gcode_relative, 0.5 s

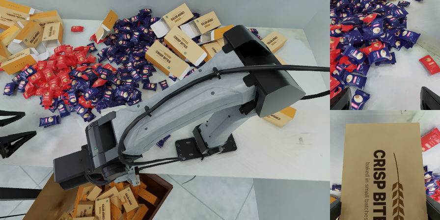R 47 -141 114, 52 12 -85, -9 99 8, 67. L 115 103 150, 46 -74 -49, -86 -51 -5, 69. Camera -122 -235 599, 43 -8 -90, -18 -98 0

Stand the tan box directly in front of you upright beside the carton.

T1 G91 G1 X-8.6 Y13.1 Z-3.1 A-3.0 B-9.4 C5.2 S65.2
T2 G91 G1 X-49.8 Y-36.4 Z-36.1 A-4.3 B-2.1 C-7.1 S68.0
